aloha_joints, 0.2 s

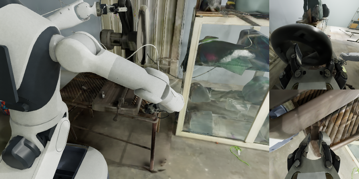R joints -91 -18 51 -60 -78 -47 -39, 318 -437 25, 39 67 -63, 86 -51 0, 25. L joints 16 -101 -42 -48 33 -23 -18, 570 -265 571, 33 -94 2, -94 -33 5, 88. Camera -541 -567 749, 81 18 -55, 22 -98 -1
[0.282, -1.771, -0.728, -0.838, 0.571, -0.405, -0.318, 0.70, -1.582, -0.322, 0.892, -1.045, -1.355, -0.816, -0.678, 0.20]

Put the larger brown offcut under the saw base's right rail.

[0.279, -1.764, -0.738, -0.830, 0.573, -0.385, -0.313, 0.67, -1.554, -0.320, 0.851, -1.047, -1.333, -0.802, -0.678, 0.00]
